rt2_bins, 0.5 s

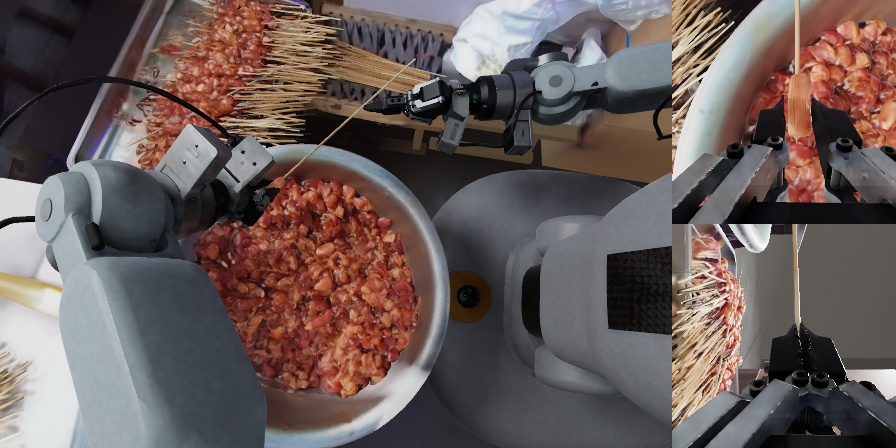R 328 -266 447, 98 18 0, 0 0 100, 2. L 461 -122 452, -31 -36 -88, -76 65 0, 16. Camera 350 40 1076, 2 -18 -98, -99 -10 0

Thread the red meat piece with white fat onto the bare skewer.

0 128 128 128 128 128 128 255 122 121 128 128 128 128 218
